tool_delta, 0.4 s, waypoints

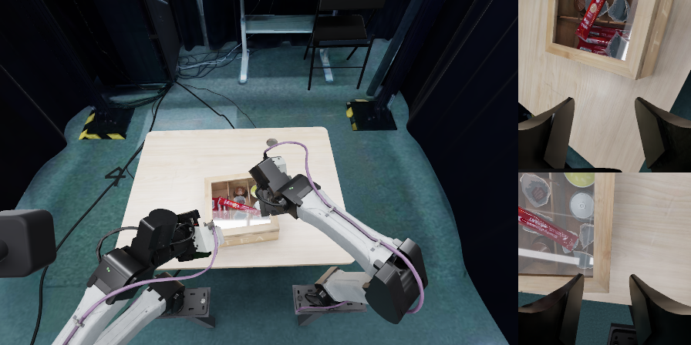R 41 730 368, -7 85 52, 98 -2 17, 48. L -185 698 283, 45 64 62, 29 55 -78, 65. Camera 884, -1 83 56, 100 1 0

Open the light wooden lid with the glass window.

R495498519499507504499 L497504510503509518499
